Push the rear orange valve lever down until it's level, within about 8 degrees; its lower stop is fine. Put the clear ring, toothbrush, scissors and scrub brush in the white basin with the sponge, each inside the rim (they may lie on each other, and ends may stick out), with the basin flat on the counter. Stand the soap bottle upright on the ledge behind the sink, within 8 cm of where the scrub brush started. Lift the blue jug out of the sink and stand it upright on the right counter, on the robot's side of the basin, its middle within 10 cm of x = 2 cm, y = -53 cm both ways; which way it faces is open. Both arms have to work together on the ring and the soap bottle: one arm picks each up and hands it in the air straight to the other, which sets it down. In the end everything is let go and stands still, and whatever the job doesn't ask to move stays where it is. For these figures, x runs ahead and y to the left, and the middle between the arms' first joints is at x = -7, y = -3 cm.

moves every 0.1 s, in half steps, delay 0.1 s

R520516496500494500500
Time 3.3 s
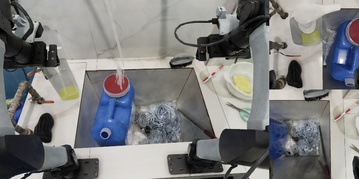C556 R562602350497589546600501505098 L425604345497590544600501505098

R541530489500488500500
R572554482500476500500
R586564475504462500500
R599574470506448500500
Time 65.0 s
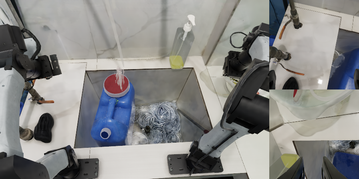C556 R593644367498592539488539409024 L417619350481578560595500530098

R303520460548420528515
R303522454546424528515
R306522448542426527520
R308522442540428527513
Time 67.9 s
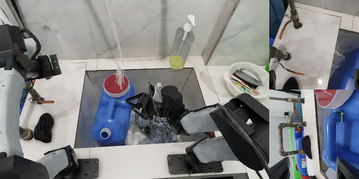C556 R492658336412533535533594494059 L417619350481578560595500530098

R456560523
R443564530
R437562535498506498500
R426546544502508500500
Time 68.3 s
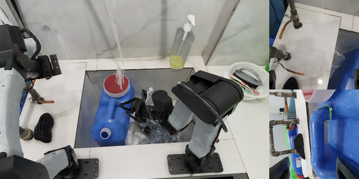C556 R485667336411534531534594494059 L417619350481578560595500530098

R416536551502510500500
R426524552502510500500
R438514549502510502500
R467508535502510500500
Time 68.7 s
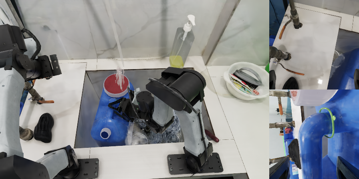C556 R471674342411533532533594495059 L417619350481578560595500530098

R484506525500508500500
R495502518
R495502516
R495500516
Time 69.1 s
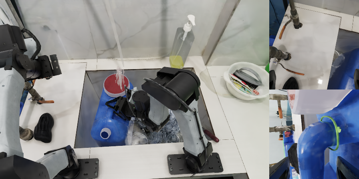C556 R470675343412534533534594494059 L417619350481578560595500530098

R493500513
R495500512
R498500506
R500500504500500498460
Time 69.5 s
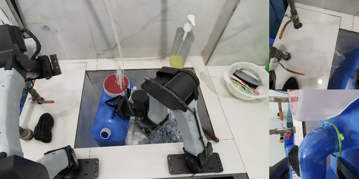C556 R469675345412533535533594493059 L417619350481578560595500530098

R500500502500500500460
R500496502502500500462
R502500500498500500469
R502500500498500500469
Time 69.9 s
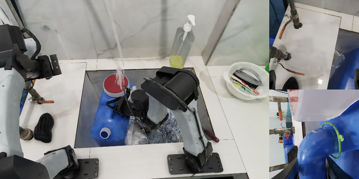C556 R469675345412534535534594495032 L417619350481578560595500530098

R502500500498502500469
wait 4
R504466500498502502490
R504432500500504504490
R506382504503512514490
R506340504506516529490
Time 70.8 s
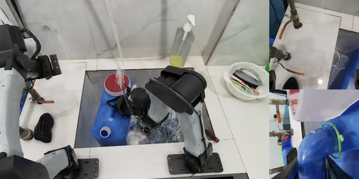C556 R471673346416538538538592492032 L417619350481578560595500530098

R500306504510520545490
R494284505514524555490
R499282510520532556471
R509278515524538556471
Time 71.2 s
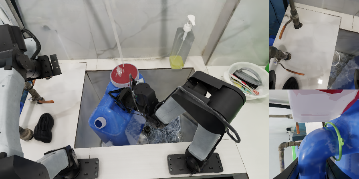C556 R474653347419529551527596489030 L417619350481578560595500530098

R524274520526546548472
R540270527529554542490
R552258532531558533490
R557234537534558531490
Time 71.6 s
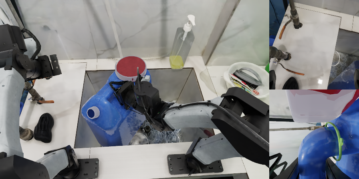C556 R478636347429522567517598486029 L417619350481578560595500530098

R570218528535554533490
R579212520537550535490
R592226509535546533474
R600240502532544529476
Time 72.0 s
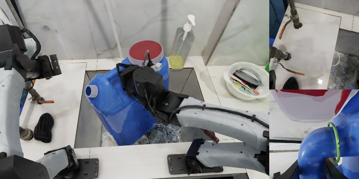C556 R487612351449519584515598487026 L417619350481578560595500530098

R613252497530542526476
R623260494530542526476
R635270491530544526490
R647280492530548524490
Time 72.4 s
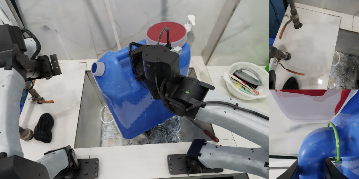C556 R502588352469515594512599488026 L417619350481578560595500530098

R661294489530554523490
R670308486529556518490
R674324476527558516490
R679336468527560514490
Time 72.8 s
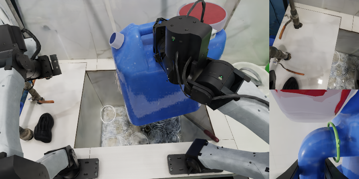C556 R520571353491511599508599489026 L417619350481578560595500530098

R680348456527564512490
R683358446525566510490
R682372434523570508490
R679386426522574504490
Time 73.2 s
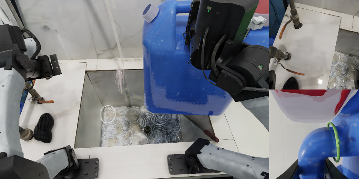C556 R545557351524507597504600491026 L417619350481578560595500530098

R667400419520574504490
R657414414516574501490
R644426411514576499490
R632434408514574497490
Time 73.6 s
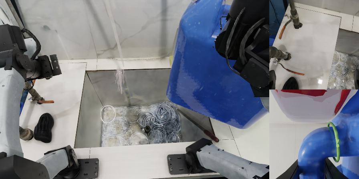C556 R573547341564503577501600495026 L417619350481578560595500530098

R622444403512574497490
R614450401510572497490
R603456398508572497490
R593458397508570497490
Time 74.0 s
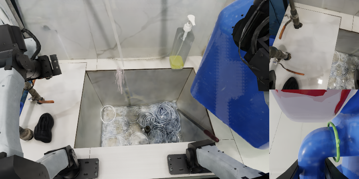C556 R590545330587501549500600496026 L417619350481578560595500530098

R583466394508568497490
R577472394508568497490
R571486393508568495490
R568504397504568494490
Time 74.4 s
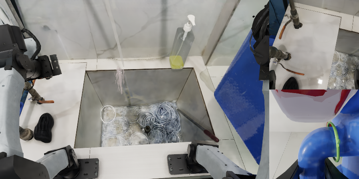C556 R605544315599500510500600499026 L417619350481578560595500530098

R565542415498562498490
R564570429494556500490
R552584452494542500490
R537582463498528498490
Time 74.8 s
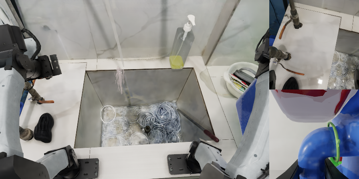C556 R618555304596500472500600498026 L417619350481578560595500530098

R520570472500516498490
R512558475502512496490
R504542478504506494490
R499532482507504493490
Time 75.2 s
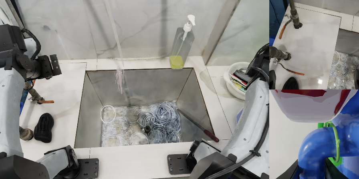C556 R623573302592501461498600495026 L417619350481578560595500530098

R495520482504502494490
R495520488
R500512496
R504508504496494500490
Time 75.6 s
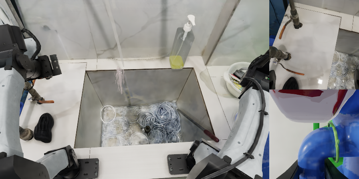C556 R622578298590499457501600500025 L417619350481578560595500530098

R505506508496494502490
R505506508496494502490
R505506508496494502490
R505506508496494502490
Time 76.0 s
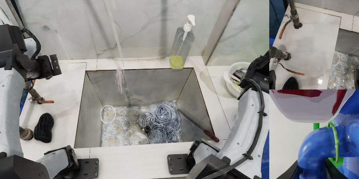C556 R622578298590499457501600500025 L417619350481578560595500530098

R505506508496494502490
R505506508496496502490
R503506508
R504506506
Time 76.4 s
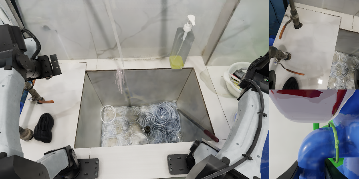C556 R623578298591499458501600500025 L417619350481578560595500530098

R502504504
R502504504498498502535
R502504504498498500535
R502502502498498500527
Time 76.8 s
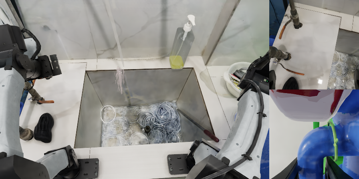C556 R623578298591499459501600500044 L417619350481578560595500530098

hold
hold
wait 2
R477500508498492502500
R456498519498482502500
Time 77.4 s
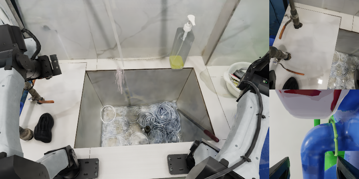C556 R622578299592498462502600499059 L417619350481578560595500530098

R444482524500470500500
R438462519504466498500
R439428513508460497500
R439396511512454495500
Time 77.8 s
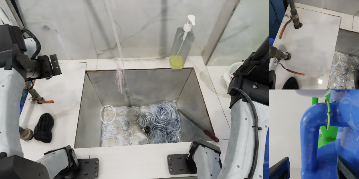C556 R613578306599500483498600492059 L417619350481578560595500530098

R458404501521470494500
R478436494520484496500
R493466491514494497500
R495472494514496497500
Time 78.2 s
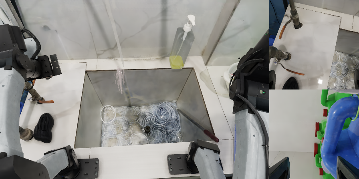C556 R609570307600500495500600494059 L417619350481578560595500530098

R495470492514496495500
R495470492514498495500
R495474492512498497500
R497482492506500498500
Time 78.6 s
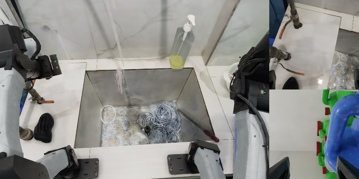C556 R608567306600499496501600499059 L417619350481578560595500530098

R498492494
hold
hold
hold
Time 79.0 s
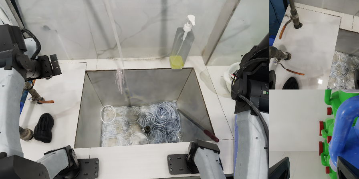C556 R608566306600498496502600500059 L417619350481578560595500530098

hold
hold
hold
hold
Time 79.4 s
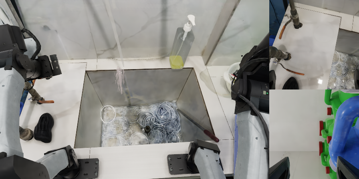C556 R608566306600498496502600500059 L417619350481578560595500530098

hold
hold
hold
hold
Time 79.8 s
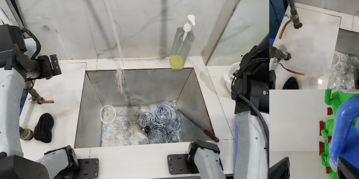C556 R608566306600498496502600500059 L417619350481578560595500530098

hold
hold
hold
hold
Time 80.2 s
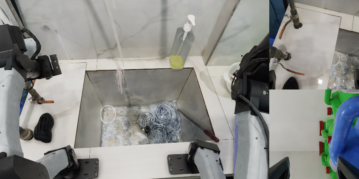C556 R608566306600498496502600500059 L417619350481578560595500530098

done
